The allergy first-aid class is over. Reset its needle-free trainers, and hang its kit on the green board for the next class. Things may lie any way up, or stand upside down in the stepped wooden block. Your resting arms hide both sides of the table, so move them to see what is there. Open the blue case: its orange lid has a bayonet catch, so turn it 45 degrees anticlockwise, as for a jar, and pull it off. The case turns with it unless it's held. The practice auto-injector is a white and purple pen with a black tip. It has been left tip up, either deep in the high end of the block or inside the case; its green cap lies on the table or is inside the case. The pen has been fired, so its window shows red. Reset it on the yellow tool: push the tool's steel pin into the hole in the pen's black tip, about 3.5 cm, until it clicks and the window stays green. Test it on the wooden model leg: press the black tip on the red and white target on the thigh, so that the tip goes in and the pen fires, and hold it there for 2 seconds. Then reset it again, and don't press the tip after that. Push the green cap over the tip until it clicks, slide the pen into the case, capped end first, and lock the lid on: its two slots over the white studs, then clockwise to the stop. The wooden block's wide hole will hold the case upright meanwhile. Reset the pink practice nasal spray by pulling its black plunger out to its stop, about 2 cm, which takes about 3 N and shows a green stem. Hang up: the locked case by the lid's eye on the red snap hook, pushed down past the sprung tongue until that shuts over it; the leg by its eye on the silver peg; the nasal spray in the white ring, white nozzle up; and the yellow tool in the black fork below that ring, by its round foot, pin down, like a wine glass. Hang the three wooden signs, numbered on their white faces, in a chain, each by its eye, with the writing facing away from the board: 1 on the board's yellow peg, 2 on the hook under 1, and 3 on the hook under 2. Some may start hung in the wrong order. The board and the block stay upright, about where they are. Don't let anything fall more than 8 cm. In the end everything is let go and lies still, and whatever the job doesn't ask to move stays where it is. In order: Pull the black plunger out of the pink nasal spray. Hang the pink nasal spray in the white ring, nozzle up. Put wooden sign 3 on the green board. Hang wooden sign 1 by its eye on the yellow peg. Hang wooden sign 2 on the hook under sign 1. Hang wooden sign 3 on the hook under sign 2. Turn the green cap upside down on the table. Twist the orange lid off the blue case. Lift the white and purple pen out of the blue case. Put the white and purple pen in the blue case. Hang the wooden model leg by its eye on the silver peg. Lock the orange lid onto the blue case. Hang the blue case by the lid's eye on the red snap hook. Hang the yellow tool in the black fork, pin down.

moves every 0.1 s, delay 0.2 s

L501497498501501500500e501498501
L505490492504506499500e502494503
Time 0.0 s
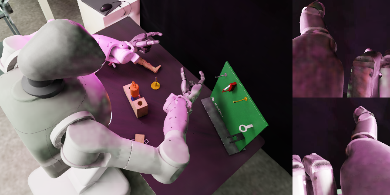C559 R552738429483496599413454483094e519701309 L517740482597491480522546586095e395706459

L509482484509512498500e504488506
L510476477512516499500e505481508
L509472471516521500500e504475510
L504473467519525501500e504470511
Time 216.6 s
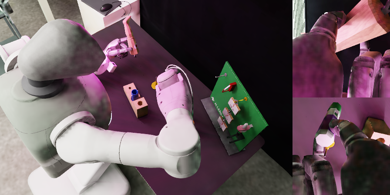C559 R529735401533594496486501401021e522657304 L482730463590471468538517591037e364739414

R499495501
hold
hold
hold
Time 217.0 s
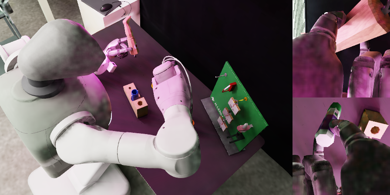C559 R527727402533594496486501401021e521654304 L482730463590471468538517591037e364739414

R495499504501496500490e500500502
R480499515501487501490e502500509
R462499525502476502490e503502519
R448500528502467502490e503503524
R440501524500462501490e503504529
R440503517499461499490e502505529
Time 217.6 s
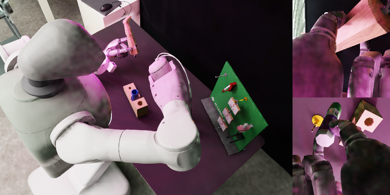C559 R514727410531595507514503401021e521654309 L482730463590471468538517591037e364739414

R447504510499464499490e501506527
R459503504499471499490e500506521
R476502501500483499490e500504512
R492501501500494499490e500501504
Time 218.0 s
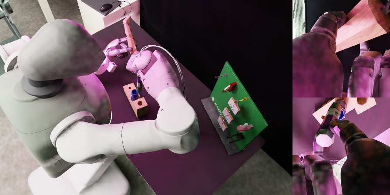C559 R490728416523595522564502423021e522656320 L482730463590471468538517591037e364739414

hold
hold
hold
hold
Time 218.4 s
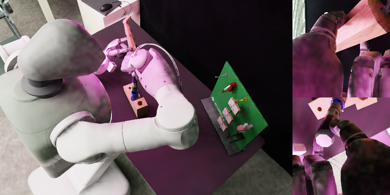C559 R486728416522595524572501430021e522657323 L482730463590471468538517591037e364739414

R500501499
R499502499501501500490
R499503499
R500504498501501500490e496486502
R500503499e495482503
R499501500
R499503499500501500490
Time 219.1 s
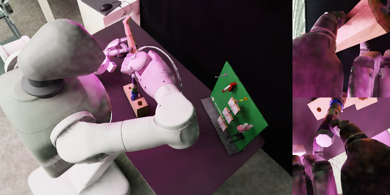C559 R486730416522594524571502429021e521655323 L482730463590471468538517591037e364739414

R500503500
R500503500e497491503
R500503500e496489504
hold
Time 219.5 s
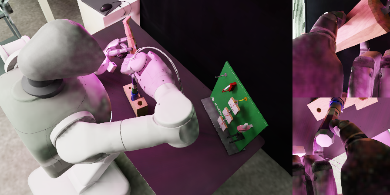C559 R486731416522594524570502429021e521653324 L482730463590471468538517591037e364739414

R499502500
R499503500
R500502500
R500502501e496491504
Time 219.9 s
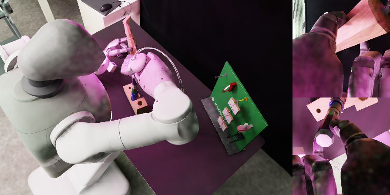C559 R486732416523594524570502429021e520651325 L482730463590471468538517591037e364739414

R499503501e496490505
R499503500
R500503500
R500503500
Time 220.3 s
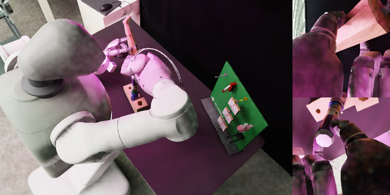C559 R486733416523594524570502429021e519649326 L482730463590471468538517591037e364739414

R500503500
R500503500e497493504
R500503500e496492505
R499503501
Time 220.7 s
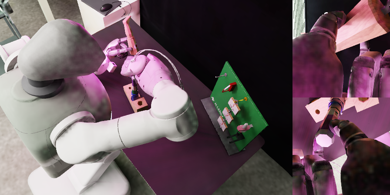C559 R486735415522594524570502429021e519649327 L482730463590471468538517591037e364739414

hold
hold
hold
hold
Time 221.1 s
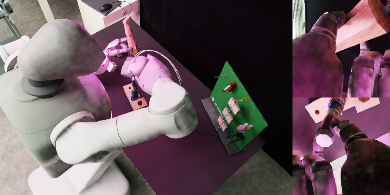C559 R486735416522594524570502429021e518648328 L482730463590471468538517591037e364739414

R500503500
R500507500
R500509500
R500509500
R500509500
R500509500
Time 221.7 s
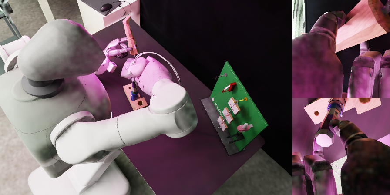C559 R486738416522594524570502429021e518649329 L482730463590471468538517591037e364739414

R500509500
R500508500e498499505
R500508500e498499506
R500508501
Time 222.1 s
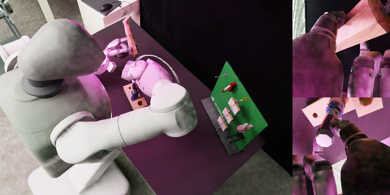C559 R486742416522594524570502429021e519651331 L482730463590471468538517591037e364739414

R499509500
R499509500
R500509500
R500509500
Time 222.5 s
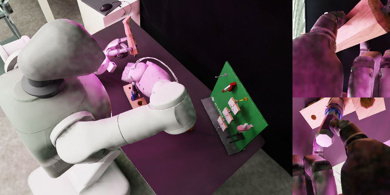C559 R486746416522594524570502429021e518652333 L482730463590471468538517591037e364739414

R500509500
R500509500
R500508500
R500508500
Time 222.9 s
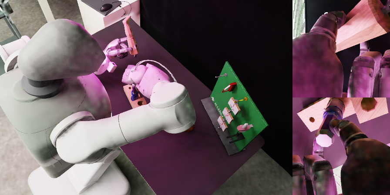C559 R486750416522594524570502429021e519654334 L482730463590471468538517591037e364739414

R500509500
R500509500e497499507
R499507500e497497507
R499504501
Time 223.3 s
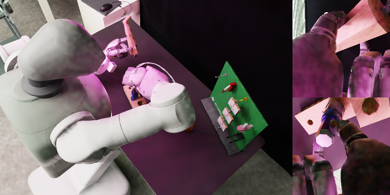C559 R486754416522594524570502429021e519656336 L482730463590471468538517591037e364739414

R500502500500500500527
R500501500501500500527
R500500500501500500519
hold
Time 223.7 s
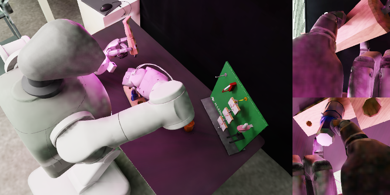C559 R486755416523594525570502429041e518655338 L482730463590471468538517591037e364739414

hold
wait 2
R500499499
R499497499
R499494499
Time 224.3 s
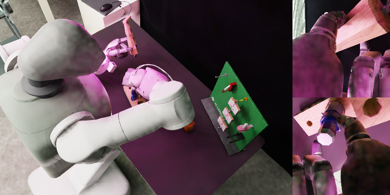C559 R486755416522594525570502429043e518655337 L482730463590471468538517591037e364739414

R498492498
R498492498e497490499
R498492498e497490500
R498491498
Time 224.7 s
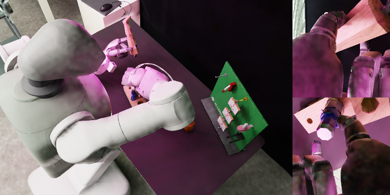C559 R485753415523594525570502429043e518653336 L482730463590471468538517591037e364739414

R499491497
R498492497
R498492498
R499495499
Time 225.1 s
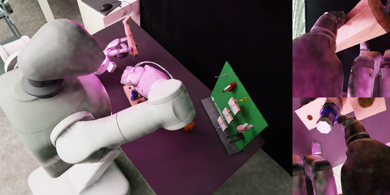C559 R484749414522594525570502429043e517650335 L482730463590471468538517591037e364739414

hold
hold
hold
R502489501499500500513
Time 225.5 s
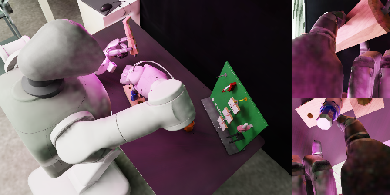C559 R484747414523594525570502429043e517649334 L482730463590471468538517591037e364739414

R503477502499500500513
R504474503501500500506
R504475503
R502486502
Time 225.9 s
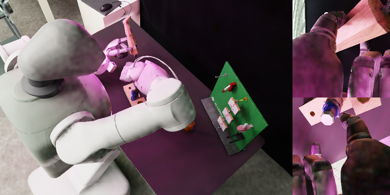C559 R485741414522594525570502429054e516646332 L482730463590471468538517591037e364739414

R500497501
hold
hold
R499498505500502502500e501503501
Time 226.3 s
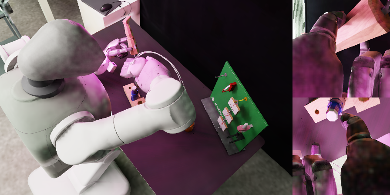C559 R486736415522594525570503429054e516645330 L482730463590471468538517591037e364739414

R498490518501508507500e504511502
R497481531501514513500e508521502
R497473538501519520500e511530502
R500466539500522526500e511535501
R506462535499522530500e510537499
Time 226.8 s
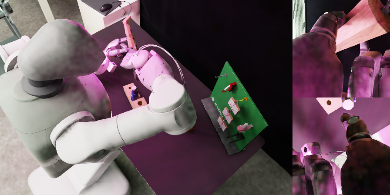C559 R484730425511597524556513418054e518650331 L482730463590471468538517591037e364739414

R512462528498520532500e508536497
R516465519498516530500e505532496
R516472512499512524500e503525496
R511484506499507515500e502515497
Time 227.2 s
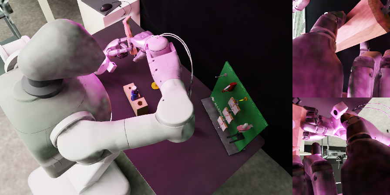C559 R488713439474594523517528406054e522665331 L482730463590471468538517591037e364739414

R504495501500502505500e500506499
hold
hold
hold
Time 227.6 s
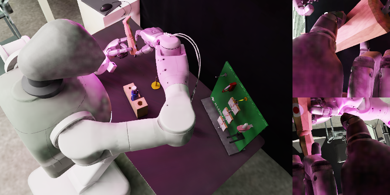C559 R491707442459588526504530405054e523672330 L482730463590471468538517591037e364739414

hold
R500500507499503504500e499506505
R499501523495511516500e496521516
R498506537490518529500e491539527
R497515540485520538500e484551531
R496524534482518541500e479553529
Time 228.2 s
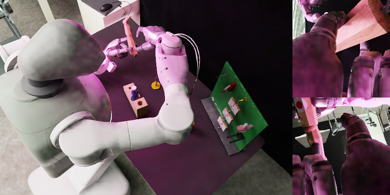C559 R491707449447581527487523404054e521678334 L482730463590471468538517591037e364739414

R495528523483513537500e478546522
R495521511489507524500e484529512
R497509503496502509500e494511504
hold
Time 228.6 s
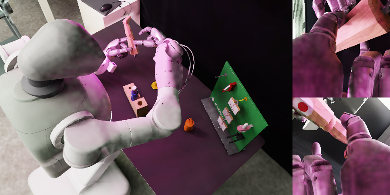C559 R490717462416547527461482410054e514697345 L482730463590471468538517591037e364739414

hold
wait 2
R496501501
R493503502
R494504503
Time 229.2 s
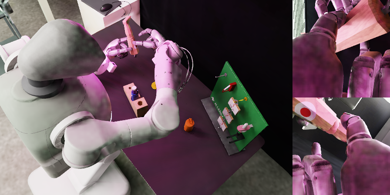C559 R489717462415546527461481410054e512700345 L482730463590471468538517591037e364739414

R495504502
R495504502
R496504502
R497503501
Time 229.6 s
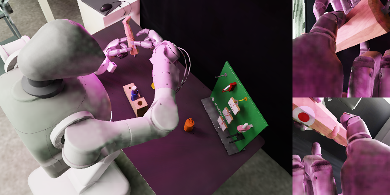C559 R487718463415545527461481410054e512700346 L482730463590471468538517591037e364739414

R497503501500500499496
R497503501
R497502501
R497502501
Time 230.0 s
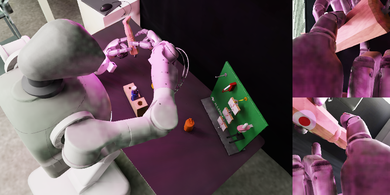C559 R485719463415546527461482410053e511701346 L482730463590471468538517591037e364739414

R497502501
R498503502
R498503502
R497502501
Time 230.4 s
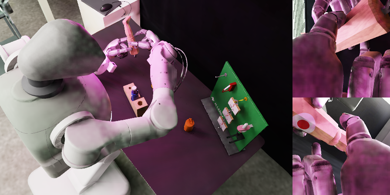C559 R484720464415546527461482410053e511701347 L482730463590471468538517591037e364739414

R497502501
R498502501
R498502501
R497503501
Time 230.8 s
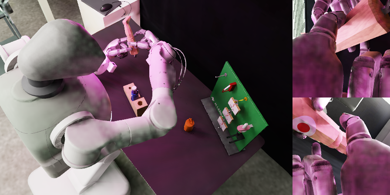C559 R483721464415546527461482410053e510702347 L482730463590471468538517591037e364739414

R498502501
R499501500500500500460
R500501500500500500460
R500501500500499500470
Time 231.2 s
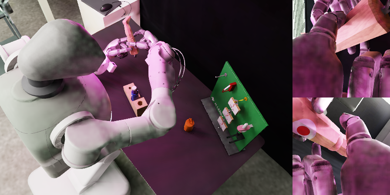C559 R482721465415546527461482410042e510702347 L482730463590471468538517591037e364739414

R500501500500500500470
R500501500500500500470
hold
hold
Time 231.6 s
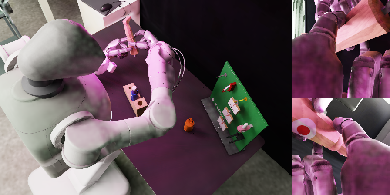C559 R482721465415545527462482409032e510702347 L482730463590471468538517591037e364739414

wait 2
L500499500500500500525
L500499500500500500525
L500500500500500500520
hold
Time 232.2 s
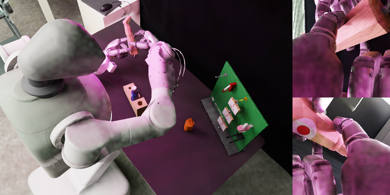C559 R482722465415546527462482409032e510702348 L482730463590471468538518591046e364739414

hold
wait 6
L487505505e491497500
L462513515e475492499
L457514516e473491498
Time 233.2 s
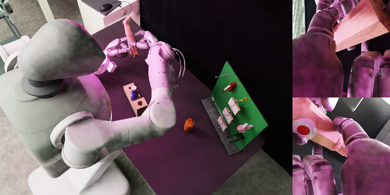C559 R482722465415546527462482409032e510702348 L481730464590471468538517591057e363738414

L479507506e487495499
L496501501
hold
hold
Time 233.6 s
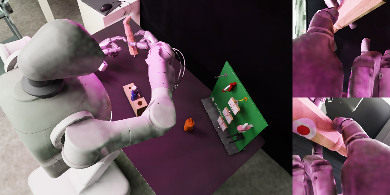C559 R482722465415546527462482409032e510702348 L469734468590471468538517591057e356736413

hold
R500499499e500500499
R500498499500501503490e500502498
R500496499500502508490e499505497
R500494498500502511490e499508495
R501492496500503514490e499510493
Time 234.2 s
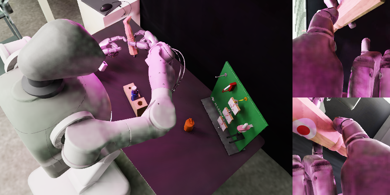C559 R482721464414542528462480410032e510703347 L469734468590471468538518591057e356736414

R503491495500504517490e498512490
R506490495501505520490e497514489
R509488494501506522490e497515488
R513488493500506524490e496516486
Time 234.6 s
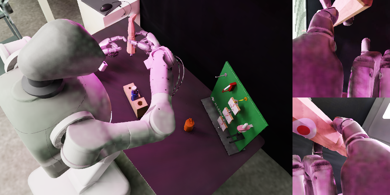C559 R483717463408520533463471412032e509708344 L469734468590471468538518591057e356736414

R518488491500506526490e495517485
R523489489501507528490e494518483
R527492487501508529490e494518481
R531494485500508529490e493517480
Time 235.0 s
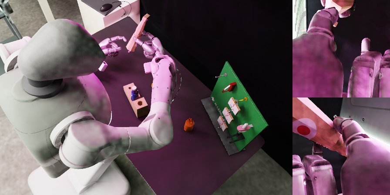C559 R490710460411483542468458415032e507715338 L469734468590471468538518591057e356736414

R535496482500507530490e492517480
R539500479501507531490e491517479
R541504477501508531490e490516478
R542507474501508530490e489515477
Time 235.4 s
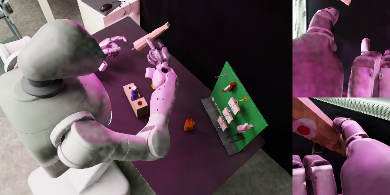C559 R507708452438441552483446418032e503723328 L469734468590471468538518591057e356736414

R543511472502507529490e489513477
R542514470502507529490e489512477
R541516467503507529490e488511476
R539518465503507527490e488509477
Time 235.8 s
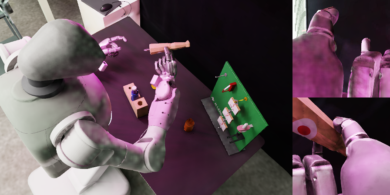C559 R526712440479419555500444417032e498729318 L469734468590471468538518591057e356736414

R536520465503506525490e489508477
R534521465504505524490e489506479
R530520465504505523490e489505480
R526519466504505521490e490504480
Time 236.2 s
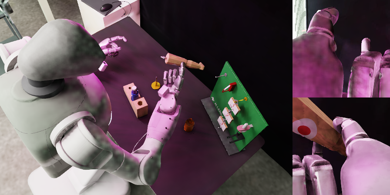C559 R542719426514415551512450414032e494732310 L469734468590471468538518591057e356736414

R523519468504505519490e491503482
R520517470504505517490e491502484
R517515472504504514490e492501486
R514513476504503512490e494500488
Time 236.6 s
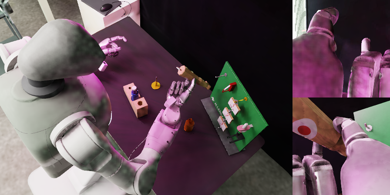C559 R554728412545422543519461410032e489734302 L469734468590471468538518591057e356736414

R511511480504503510490e495500490
R508508484503502508490e496500492
R505505488502501505490e497500493
R502503494e498500496
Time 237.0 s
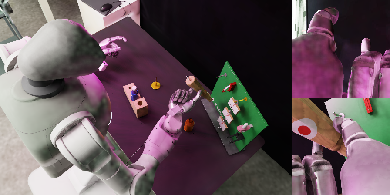C559 R560734402561430536521470407032e487734297 L469734468590471468538518591057e356736414

R500500498e499500499
hold
hold
hold
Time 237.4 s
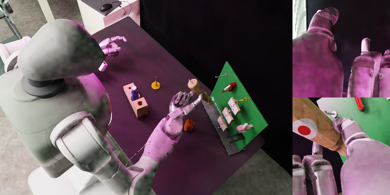C559 R561735399563431535521472406032e486735295 L469734468590471468538518591057e356736414

hold
R506501501501501505490e499502503
R519508504502504516490e497505511
R528516509503505528490e496507520
R525521515505502535490e495508525
R515520520507499534490e495508527
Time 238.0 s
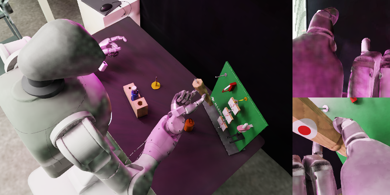C559 R567738401576443531522477405032e485736299 L469734468590471468538518591057e356736414

R504515521507496528490e495506524
R499508515505496517490e497503515
R499502506502498506490e499501506
hold
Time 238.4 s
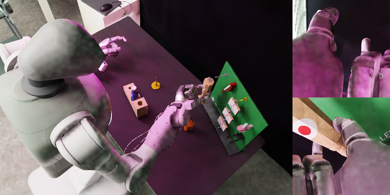C559 R572746408593480530531498405032e483739308 L469734468590471468538518591057e356736414

hold
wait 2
L506501494501503501500e503500504
L521505480504511502500e510500515
L535511465509520504500e519498528
